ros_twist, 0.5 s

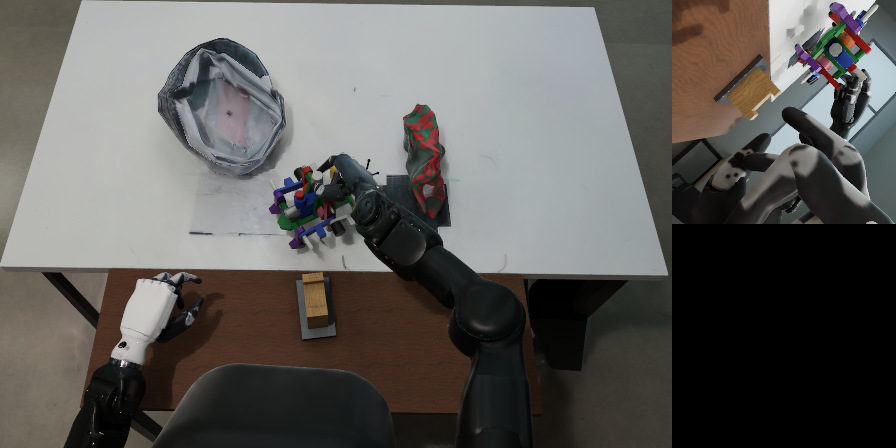R 645 23 161, 24 95 -22, 97 -24 5, 20, tips -74 92 151, -80 134 160, -83 101 130, -110 121 131, -96 103 84. L 427 209 128, 37 -89 -27, 72 10 68, 24, tips 65 98 154, 69 145 159, 74 111 130, 101 133 132, 88 112 84. Camera 28 -40 1102, 49 2 -87, 5 -100 1

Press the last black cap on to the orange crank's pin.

right_twist: {linear: {x: 0.022, y: 0.009, z: -0.038}, angular: {x: 0.01, y: 0.00, z: -0.13}}
right_gripper: {position: 0.000}
right_thumb: {thumb_x: 0.000, thumb_y: 0.000, thumb_z: 0.000}
right_index: {index_x: 0.000, index_y: 0.000, index_z: 0.000}
right_middle: {middle_x: 0.000, middle_y: 0.000, middle_z: 0.000}
right_ring: {ring_x: 0.000, ring_y: 0.000, ring_z: 0.000}
right_little: {little_x: 0.000, little_y: 0.000, little_z: 0.000}
left_twist: {linear: {x: 0.000, y: 0.000, z: 0.000}, angular: {x: 0.00, y: 0.00, z: 0.00}}
left_gripper: {position: 0.030}
left_thumb: {thumb_x: 0.000, thumb_y: 0.000, thumb_z: 0.000}
left_index: {index_x: 0.000, index_y: 0.000, index_z: 0.000}
left_middle: {middle_x: 0.000, middle_y: 0.000, middle_z: 0.000}
left_ring: {ring_x: 0.000, ring_y: 0.000, ring_z: 0.000}
left_little: {little_x: 0.000, little_y: 0.000, little_z: 0.000}
